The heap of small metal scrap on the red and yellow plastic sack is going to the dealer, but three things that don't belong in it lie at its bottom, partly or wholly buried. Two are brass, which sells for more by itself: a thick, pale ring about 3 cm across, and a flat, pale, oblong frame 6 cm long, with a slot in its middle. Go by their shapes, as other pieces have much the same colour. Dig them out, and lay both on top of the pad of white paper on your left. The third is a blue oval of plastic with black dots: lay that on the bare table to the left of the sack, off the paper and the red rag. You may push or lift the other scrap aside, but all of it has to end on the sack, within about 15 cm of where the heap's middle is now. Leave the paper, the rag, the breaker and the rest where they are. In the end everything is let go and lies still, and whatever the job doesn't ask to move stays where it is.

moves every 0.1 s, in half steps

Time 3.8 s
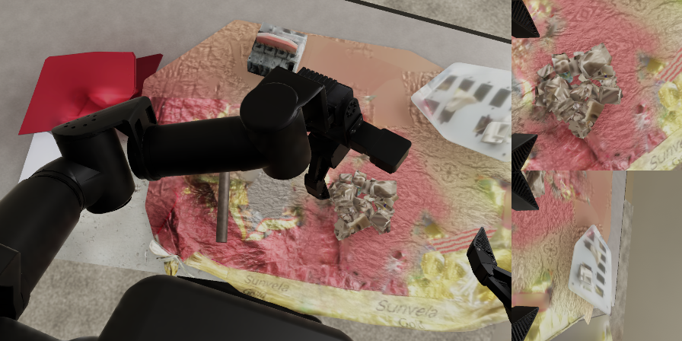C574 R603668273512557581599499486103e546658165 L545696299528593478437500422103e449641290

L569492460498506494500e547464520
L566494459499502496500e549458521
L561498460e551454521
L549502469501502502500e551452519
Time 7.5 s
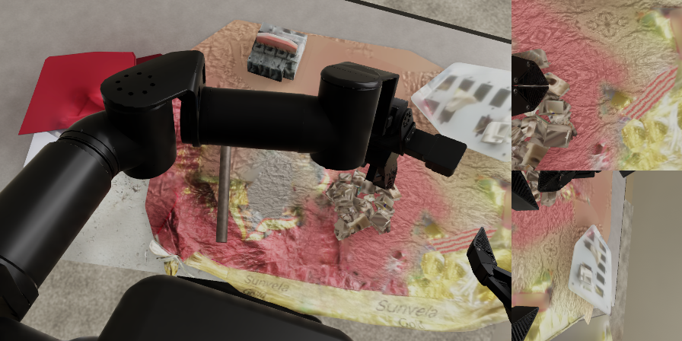C574 R603668273512557581599499486103e546658165 L566701298531593480446500416000e467623297

L475480496503504503500
L472482493e479482520
L477488493503502503500e484482516
L477492501504502505500
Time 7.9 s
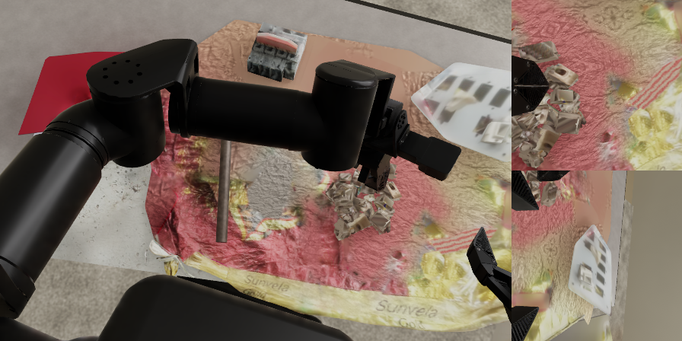C574 R603668273512557581599499486103e546658165 L561699297529594481444500417000e464620299

L482492498
L484494497
L484494497501502502500
L488494496
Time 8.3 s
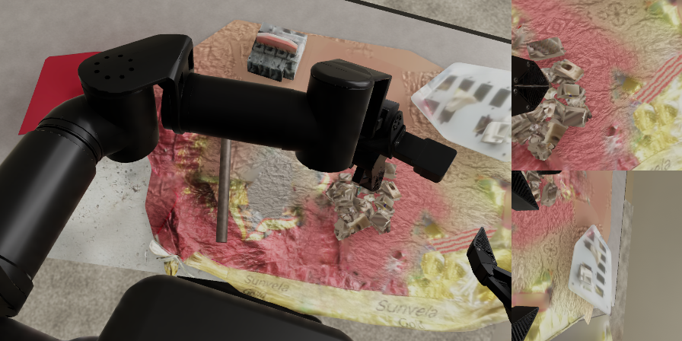C574 R603668273512557581599499486103e546658165 L559698297528594481444500417000e462620301

L488496496501502502500
L488498496501500502500
L489500498501500502500
L490500497503502501500
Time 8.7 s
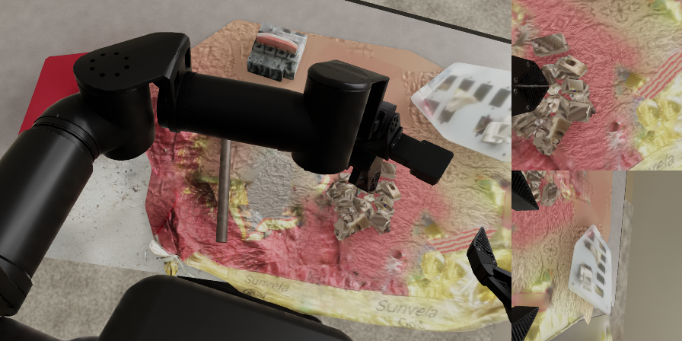C574 R603668273512557581599499486103e546658165 L556697296526595482443500418000e461619301

L489498498
L490498497
L489498499501500502500
L491500499
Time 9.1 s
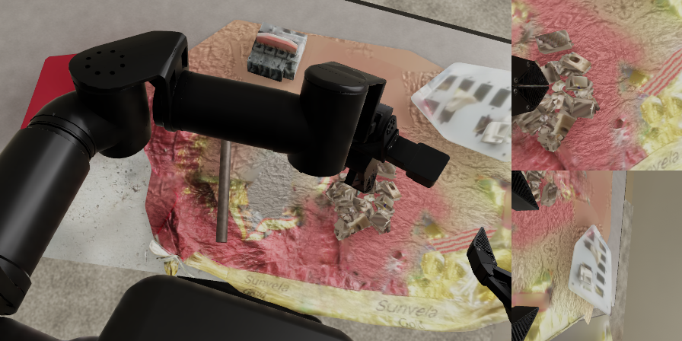C574 R603668273512557581599499486103e546658165 L555697296525595483443500418000e459619302

L490498497501502502500
L489500498
L489498498
L489500498501500502500
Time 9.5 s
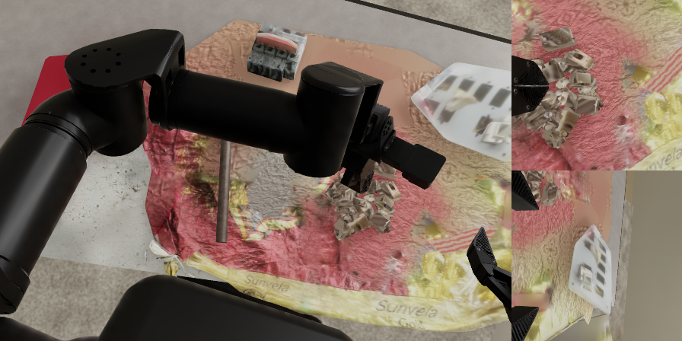C574 R603668273512557581599499486103e546658165 L553697296525595483442500418000e458619302

L492500496
L497498497
L499498498
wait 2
L505504496501496502500
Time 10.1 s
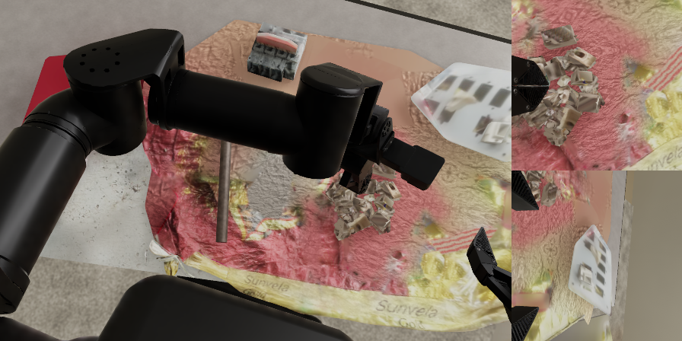C574 R603668273512557581599499486103e546658165 L552697296524596483443500418000e459619302

L513508494501490502500
L517510488501488502500
L514512487501488502500
L514512487501492502500
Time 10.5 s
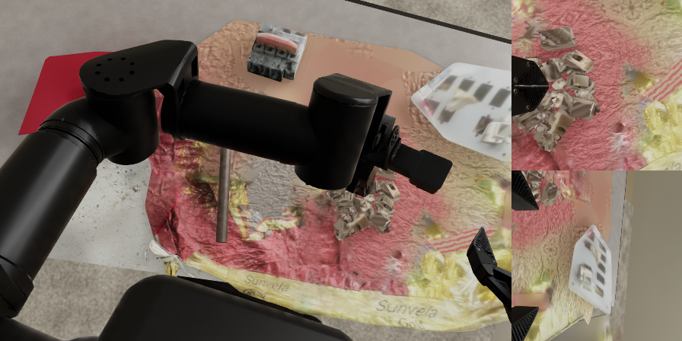C574 R603668273512557581599499486103e546658165 L555699294523596487449501414000e462621300

L513514489499492503500
L514516491501492502500
L514516491500494500500
L510512492498496501500
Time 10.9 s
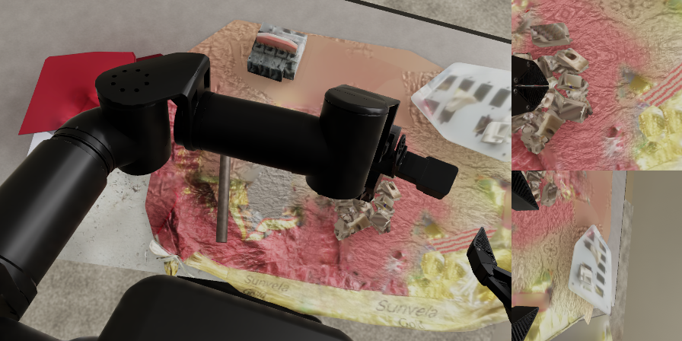C574 R603668273512557581599499486103e546658165 L557702293523597488453500412000e466623297

L504514499
L503518501
L502514499
L501514502
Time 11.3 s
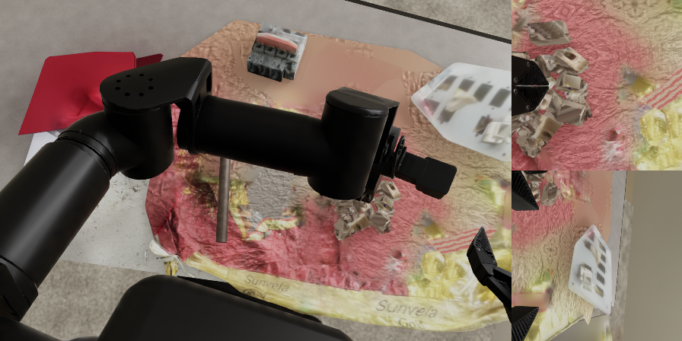C574 R603668273512557581599499486103e546658165 L557704293523597488454499411000e466624296

L500516506
L498514507
L495510510
L495506516e496488508
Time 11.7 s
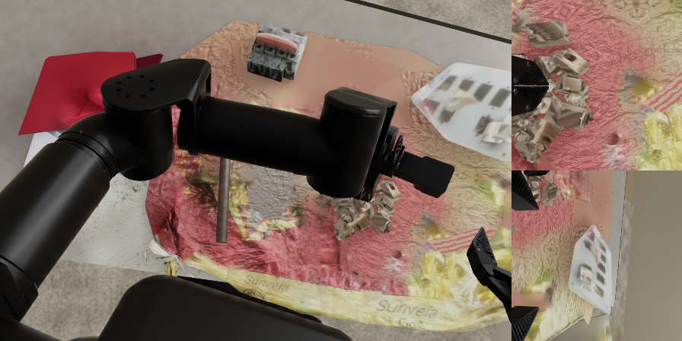C574 R603668273512557581599499486103e546658165 L557706294523596487453499412000e466624296

L493506522e495488510
L494502521
L496502520
L499502522501500497500
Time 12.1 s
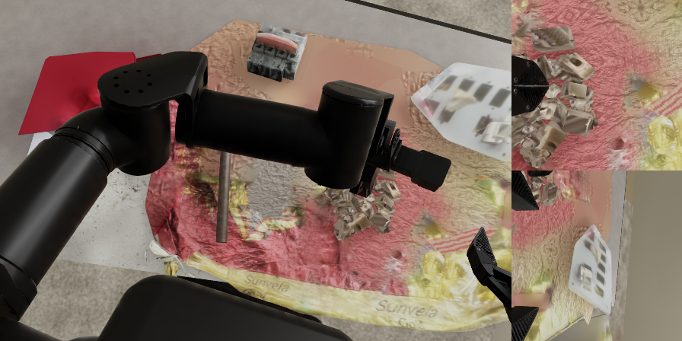C574 R603668273512557581599499486103e546658165 L557706296523596487453499412000e466623297

L501502527
L499502523
L501500523499502498500
L503500522
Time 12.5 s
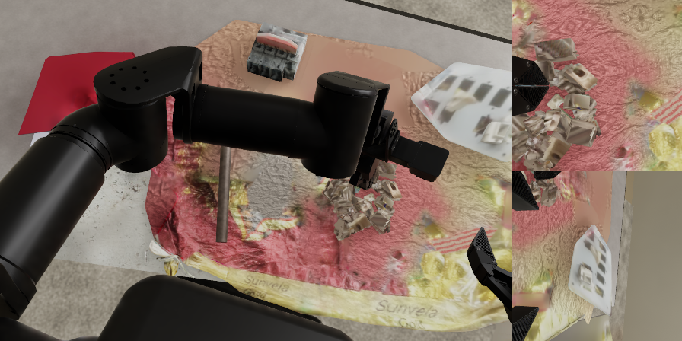C574 R603668273512557581599499486103e546658165 L558706300525596486452500412000e465622298

L501500527499504498500
L501500523
L498502524500518500500
L497502522500530500500
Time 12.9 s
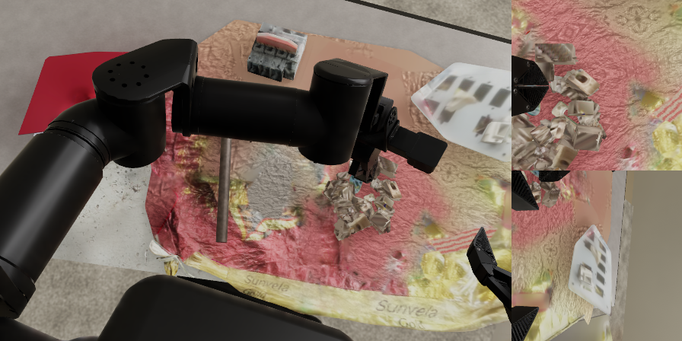C574 R603668273512557581599499486103e546658165 L558706303525595483446499416000e465620299

L495502523503520501500
L494500515505522503500
L494500500503532503500
L494500500506538504500
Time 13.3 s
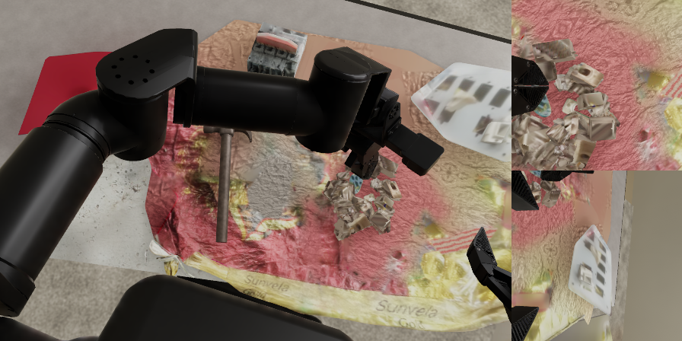C574 R603668273512557581599499486103e546658165 L557706304521596479430500428000e466617300

L494500500506538504500
L494500496508538504500
L495502497510538505500
L496502495510534505500
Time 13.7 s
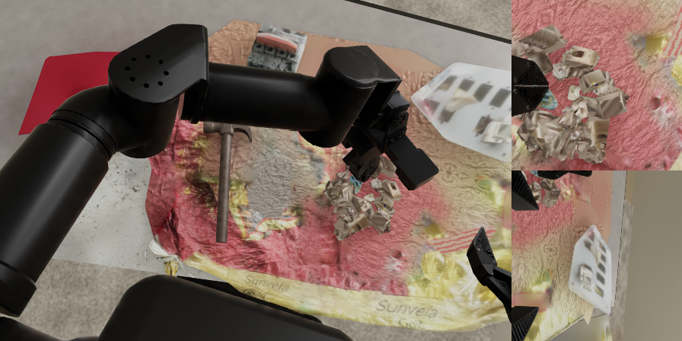C574 R603668273512557581599499486103e546658165 L556707303511597480412500453000e469614299

L498500494510528503500
L496500495507524502500
L495502497509524501500e503506495
L495502497511528502500e503508495
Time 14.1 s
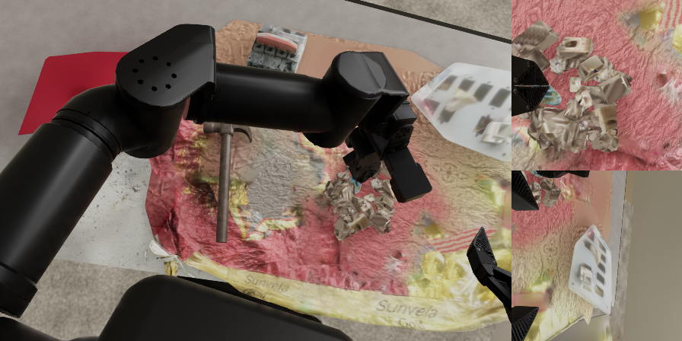C574 R603668273512557581599499486103e546658165 L555707303506599485405502470000e471614299

L498502488507524502500
L500504487509526501500
L496504493511530502500
L498502494509520501500
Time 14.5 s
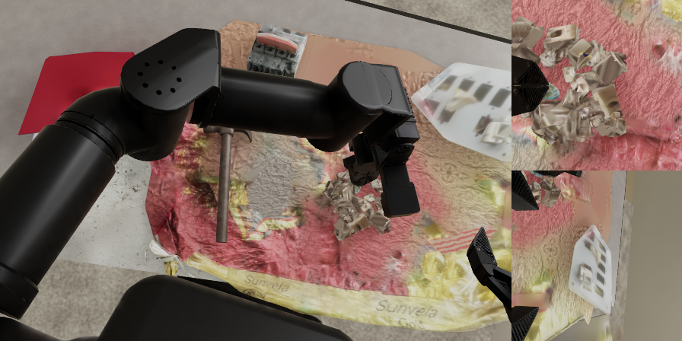C574 R603668273512557581599499486103e546658165 L554707301503600491401502489000e472614298

L502502493506512500515
L501502496509514501515
L500502494504510501529
L502504489497502499521
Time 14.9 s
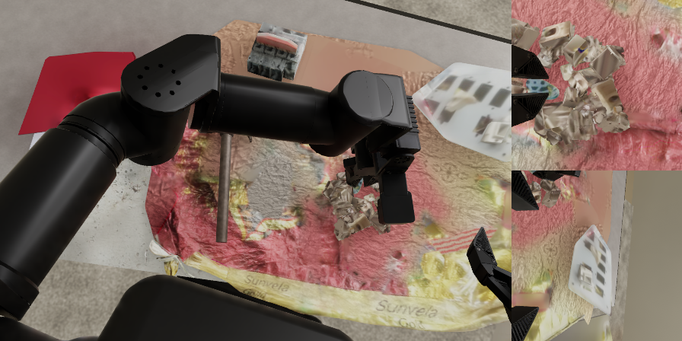C574 R603668273512557581599499486103e546658165 L555707301502600495400502496017e472616297

L501504496498500501529
L499506498500500500520
L499506496500500500513
L499504496500500500505
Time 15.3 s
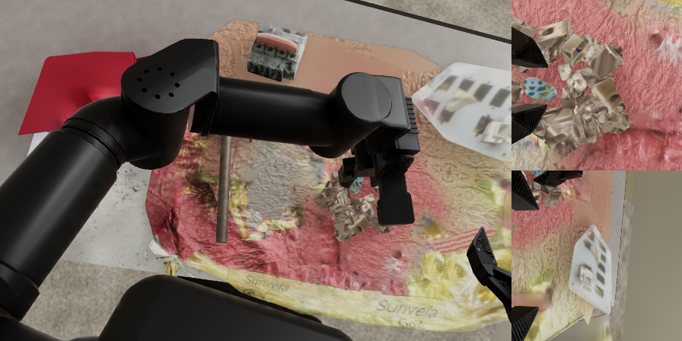C574 R603668273512557581599499486103e546658165 L555708301502600495400502496045e472617297

hold
hold
hold
L496502499503510501491
L493500498506520500491
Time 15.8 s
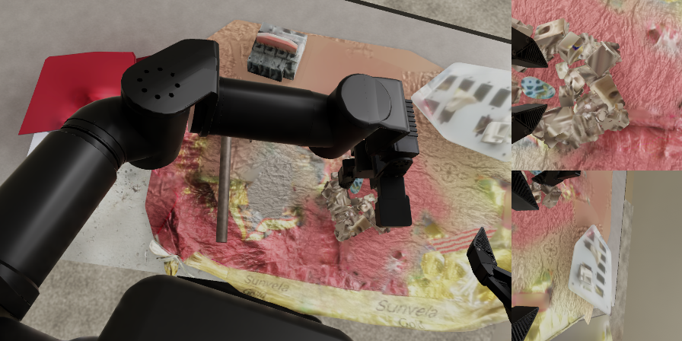C574 R603668273512557581599499486103e546658165 L554708300502600496400502500042e471617297

L494500500506518500493
L496502501504508499500
L499506503
L499508503
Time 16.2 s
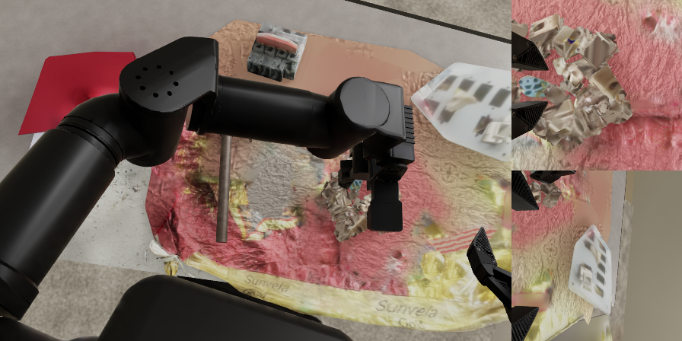C574 R603668273512557581599499486103e546658165 L554709300502600498400502506037e471617297

L499510503
L499512503e501518491
L500508500e501518491
L500506494
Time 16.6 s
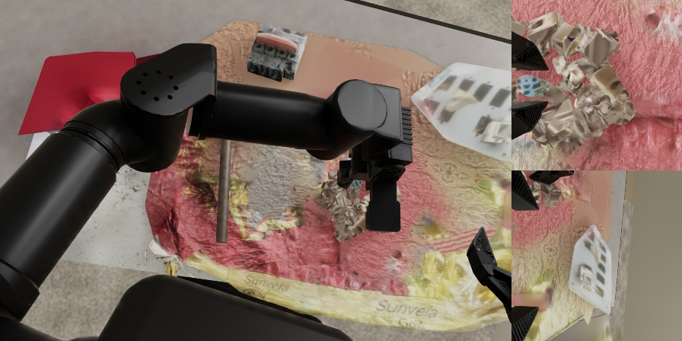C574 R603668273512557581599499486103e546658165 L554710300502600499400502506037e471619297

hold
hold
hold
L500500500501500502488
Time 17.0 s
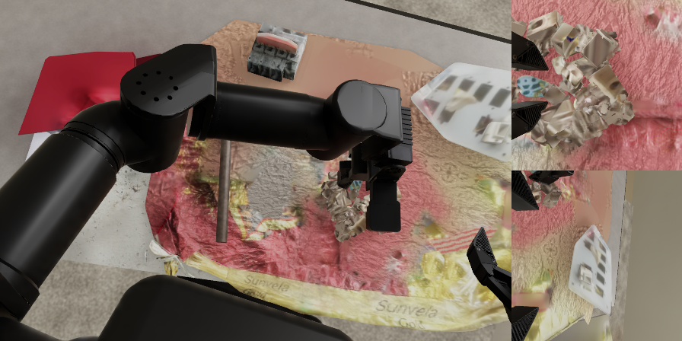C574 R603668273512557581599499486103e546658165 L554710300502600498400502506036e471619296

L500498500501500502488
L500498500500500500466
L500500500499500498471
L500502500500500500476
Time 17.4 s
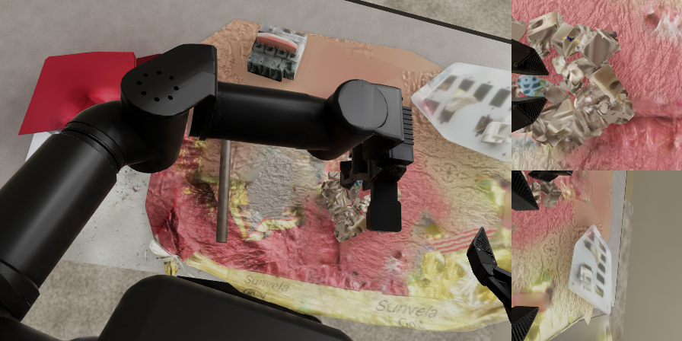C574 R603668273512557581599499486103e546658165 L554710300502600498400502506026e471619296

L500502500500500500476
L500502500500500500476
L500476500
L500452500
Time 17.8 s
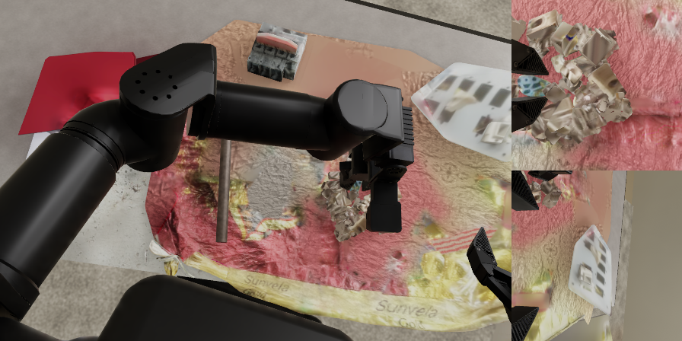C574 R603668273512557581599499486103e546658165 L553708300501600498400501506026e471619297

L503460503
L504480505
L501494502
L502496499
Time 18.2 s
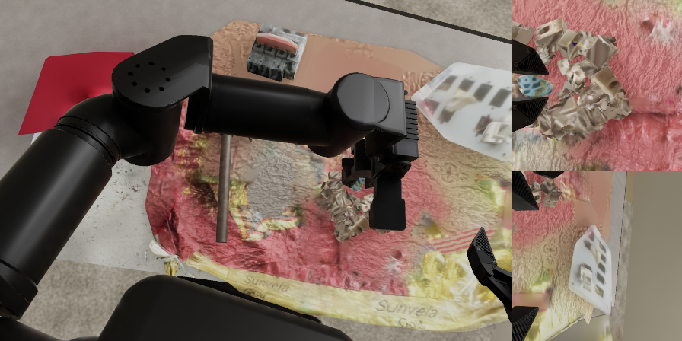C574 R603668273512557581599499486103e546658165 L553705300502600498400502506026e469617298

L503496501
L503496501
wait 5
L487460500
L475422502
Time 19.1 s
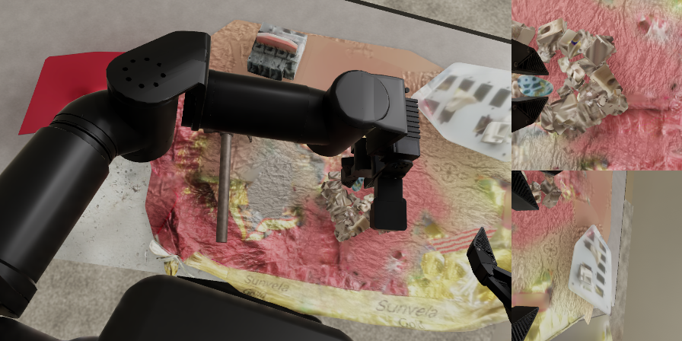C574 R603668273512557581599499486103e546658165 L552700299501600498400501506026e467615300

L457414510
L441426514
L430434513
L430434511
